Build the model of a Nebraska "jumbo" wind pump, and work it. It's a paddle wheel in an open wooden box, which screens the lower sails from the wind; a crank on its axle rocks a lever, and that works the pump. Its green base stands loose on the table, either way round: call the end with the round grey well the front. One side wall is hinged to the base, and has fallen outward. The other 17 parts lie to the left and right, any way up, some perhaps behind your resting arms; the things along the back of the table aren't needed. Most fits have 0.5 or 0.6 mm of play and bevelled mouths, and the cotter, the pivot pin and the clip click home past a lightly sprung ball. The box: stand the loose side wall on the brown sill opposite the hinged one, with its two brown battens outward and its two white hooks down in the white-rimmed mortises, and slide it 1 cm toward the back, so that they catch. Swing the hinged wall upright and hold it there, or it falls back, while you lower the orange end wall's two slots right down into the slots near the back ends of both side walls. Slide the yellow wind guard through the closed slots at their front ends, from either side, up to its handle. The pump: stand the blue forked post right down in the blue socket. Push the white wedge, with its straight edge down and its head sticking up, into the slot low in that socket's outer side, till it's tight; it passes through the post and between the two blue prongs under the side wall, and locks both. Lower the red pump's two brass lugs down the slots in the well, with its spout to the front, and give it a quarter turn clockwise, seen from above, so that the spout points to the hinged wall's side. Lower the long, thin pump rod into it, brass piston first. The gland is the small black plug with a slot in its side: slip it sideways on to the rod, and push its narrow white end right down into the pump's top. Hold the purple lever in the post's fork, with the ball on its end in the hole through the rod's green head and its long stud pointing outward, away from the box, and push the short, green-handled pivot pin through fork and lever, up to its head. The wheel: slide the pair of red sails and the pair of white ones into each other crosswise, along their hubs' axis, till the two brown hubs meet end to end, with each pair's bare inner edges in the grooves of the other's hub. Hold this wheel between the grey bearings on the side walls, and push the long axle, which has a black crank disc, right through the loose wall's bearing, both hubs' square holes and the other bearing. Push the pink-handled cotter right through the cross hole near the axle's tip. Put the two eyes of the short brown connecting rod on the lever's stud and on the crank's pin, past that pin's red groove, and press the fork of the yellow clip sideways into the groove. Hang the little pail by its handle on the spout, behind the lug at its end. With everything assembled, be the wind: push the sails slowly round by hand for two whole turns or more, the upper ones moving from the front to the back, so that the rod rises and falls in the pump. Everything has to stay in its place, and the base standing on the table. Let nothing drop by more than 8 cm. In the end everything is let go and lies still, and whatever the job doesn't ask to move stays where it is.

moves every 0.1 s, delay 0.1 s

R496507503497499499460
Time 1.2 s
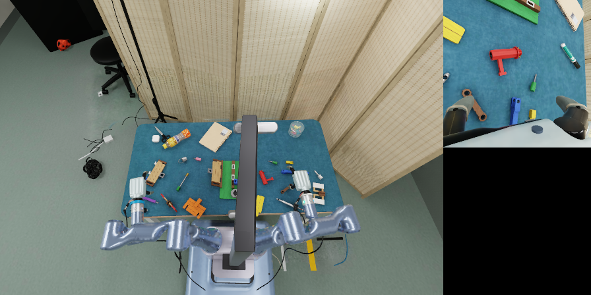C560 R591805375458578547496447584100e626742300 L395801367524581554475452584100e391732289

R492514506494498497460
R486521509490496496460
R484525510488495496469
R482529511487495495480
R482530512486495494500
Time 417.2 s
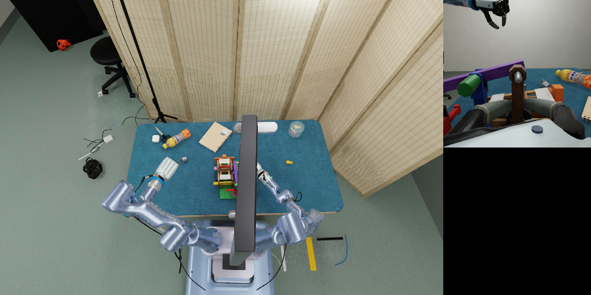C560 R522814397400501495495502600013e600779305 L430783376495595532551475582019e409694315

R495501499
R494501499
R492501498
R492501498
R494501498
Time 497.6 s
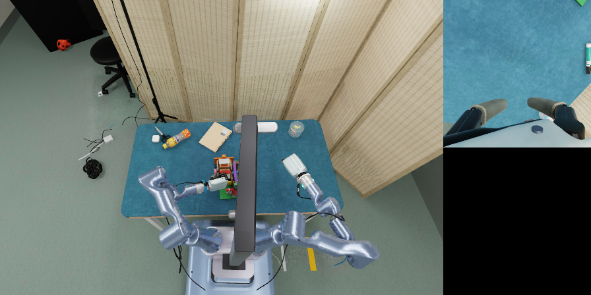C560 R585783380503595532445475580025e624736267 L492814382503552585599512489031e426728345

L501503510
L501491516
L502483520
L501483521
L500487519
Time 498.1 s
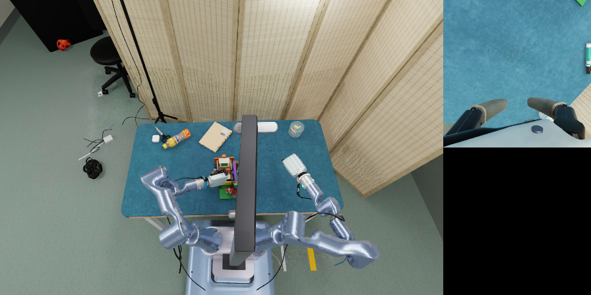C560 R585783380503595532445475580025e624736267 L492813389503553585599511489031e428728346

L500492518
L501494519
L501497520
L501499520
L501502518
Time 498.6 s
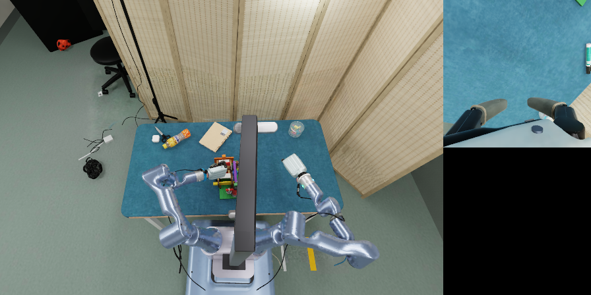C560 R585783380503595532445475580025e624736267 L491810399503553585599511490031e431726347

L502504517
L502507516
L502509515
L502499507
L502487500
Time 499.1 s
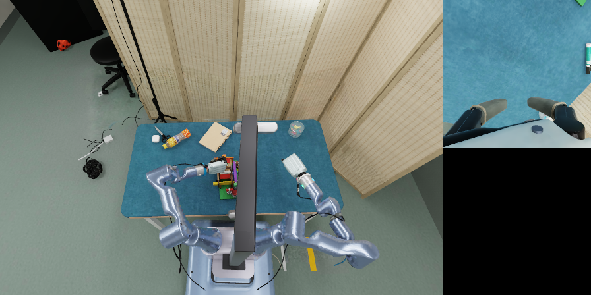C560 R585783380503595532445475580025e624736267 L491813406503552585599511489031e433729348

L501475499
L500470501
L500480502
L500493502
hold
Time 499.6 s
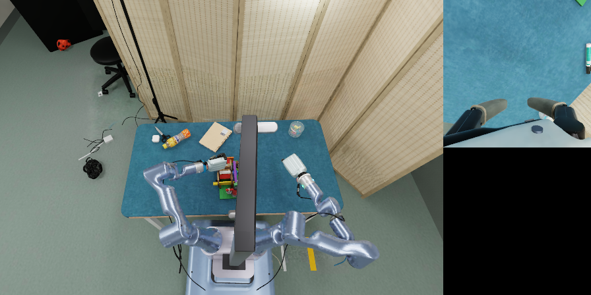C560 R585783380503595532445475580025e624736267 L491803407504552585599511489031e432721348

hold
L490495499
L479490499
L469485501
L466484501
L470486502
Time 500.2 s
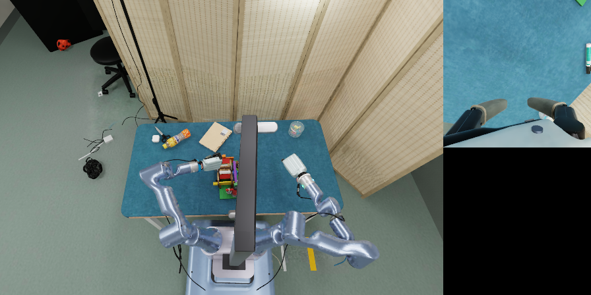C560 R585783380503595532445475580025e624736267 L481799406504553585599511489031e429718345

L473487501
L476489500
L478490501
L482492501
L488494500
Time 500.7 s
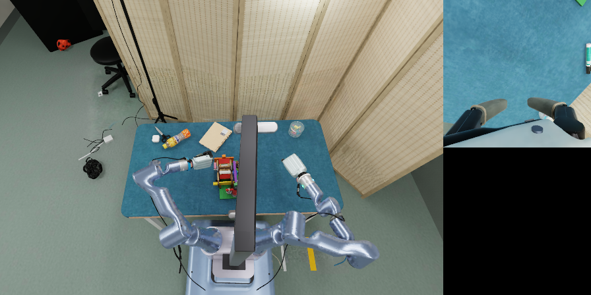C560 R585783380503595532445475580025e624736267 L470794406504552585599511489031e425715343

L490495500
L491496500
L491496500
L492497500
L492496500
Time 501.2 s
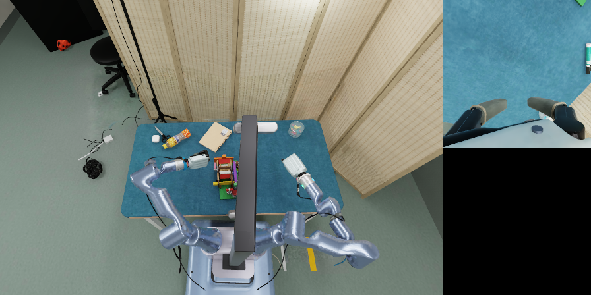C560 R585783380503595532445475580025e624736267 L467792406504552585599511489031e423714342

L492496500
L494497500
L496499500
hold
hold
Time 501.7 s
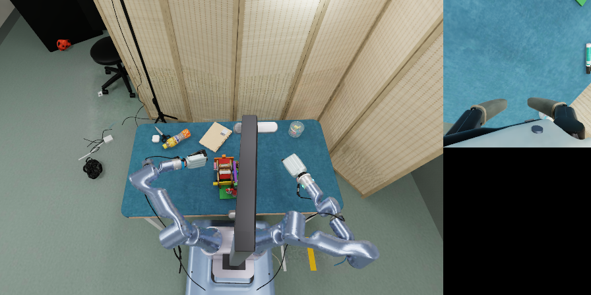C560 R585783380503595532445475580025e624736267 L464791406504552585599512489031e422714341

hold
hold
hold
hold
hold
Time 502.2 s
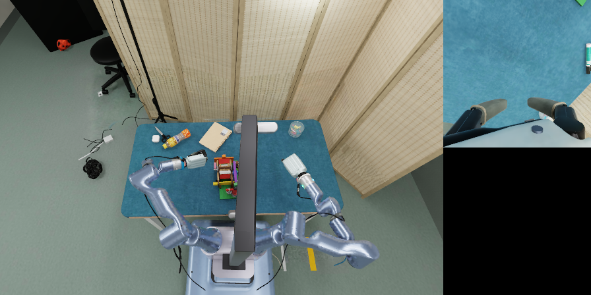C560 R585783380503595532445475580025e624736267 L464791406504552585599512489031e422714341

hold
hold
hold
hold
hold
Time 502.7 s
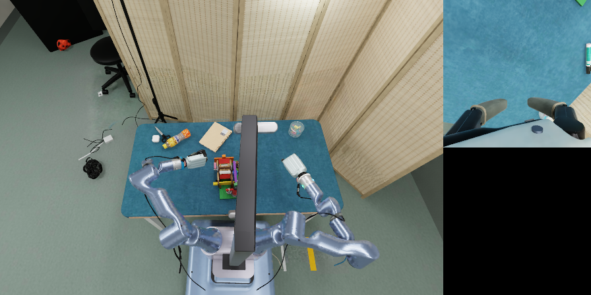C560 R585783380503595532445475580025e624736267 L464791406504552585599512489031e422714341

hold
hold
hold
hold
hold
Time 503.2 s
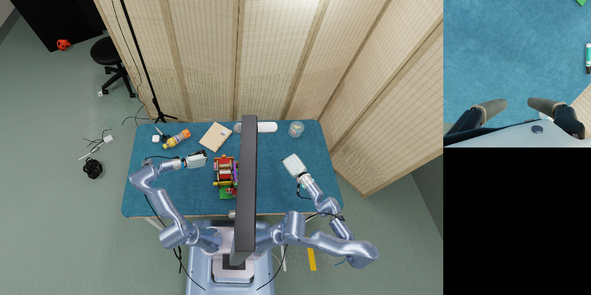C560 R585783380503595532445475580025e624736267 L464791406504552585599512489031e422714341

done
